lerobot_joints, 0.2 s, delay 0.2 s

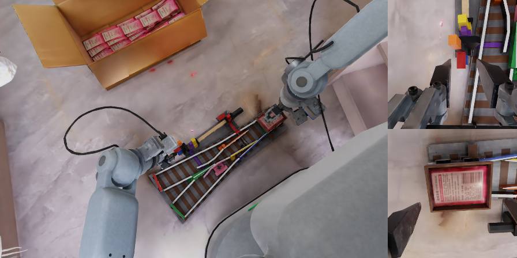R joints 21 47 -115 114 -41 1 -42, 243 -211 131, 0 0 -100, -6 100 0, 92. L joints 56 -36 8 -99 2 19 54, 330 165 150, 5 -48 -87, -100 -6 -2, 28. Camera 151 199 1089, 21 -14 -97, -55 -84 0
{"right_j1.pos": 21.3, "right_j2.pos": 47.3, "right_j3.pos": -114.9, "right_j4.pos": 113.6, "right_j5.pos": -41.2, "right_j6.pos": 0.9, "right_j7.pos": -41.8, "right_grip.pos": 90, "left_j1.pos": 55.9, "left_j2.pos": -36.2, "left_j3.pos": 8.0, "left_j4.pos": -99.2, "left_j5.pos": 2.4, "left_j6.pos": 18.7, "left_j7.pos": 54.2, "left_grip.pos": 28}

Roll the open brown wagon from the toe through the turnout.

{"right_j1.pos": 22.6, "right_j2.pos": 46.2, "right_j3.pos": -117.8, "right_j4.pos": 114.3, "right_j5.pos": -48.9, "right_j6.pos": 3.5, "right_j7.pos": -37.8, "right_grip.pos": 91, "left_j1.pos": 52.5, "left_j2.pos": -35.3, "left_j3.pos": 6.8, "left_j4.pos": -94.6, "left_j5.pos": 1.1, "left_j6.pos": 15.0, "left_j7.pos": 58.0, "left_grip.pos": 28}
